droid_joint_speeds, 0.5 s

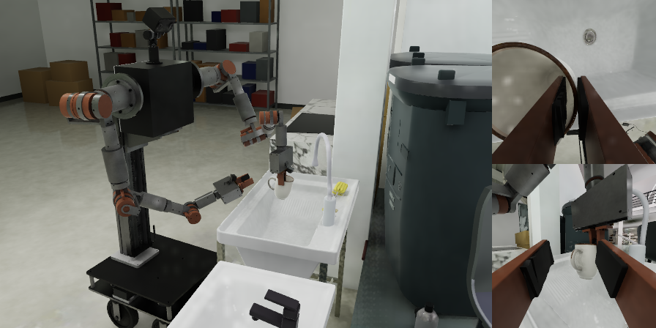R joints -87 98 52 -57 2 -47 -5, 468 103 96, 63 70 34, 75 -66 0, 45. L joints -124 -95 131 -90 -20 112 -59, 604 160 91, 7 -4 -100, -1 -100 4, 9. Torso joints 568. Base. Camera 1312 -1436 808, -46 82 -34, 87 49 0

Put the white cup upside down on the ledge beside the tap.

[0.00, 0.00, 0.00, 0.00, 0.00, 0.00, 0.00, 0.38, 0.03, -0.18, -0.12, -0.26, 0.25, 0.45, -1.02, 1.00, 0.000, 0.000, 0.000, 0.000]
